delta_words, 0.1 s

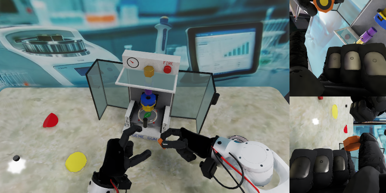R 62 521 298, -100 1 -6, 4 -73 -68, 30, tips -38 -104 212, -37 -156 210, -15 -109 143, -2 -110 132, 8 -111 124. L -4 480 283, 93 -27 26, -35 -38 85, 53, tips -38 96 211, -39 169 211, -10 112 139, 3 112 130, 13 114 120. Camera 715, 0 72 70, 100 0 0

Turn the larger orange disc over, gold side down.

R left 6 down 32 away 11 tipaway 9 ccw 5 tipright 10 close 16t500500500i500499500 L left 6 down 4 away 32 tipnear 9 ccw 6 tipleft 7 open 8t498498500i498502500l500500500
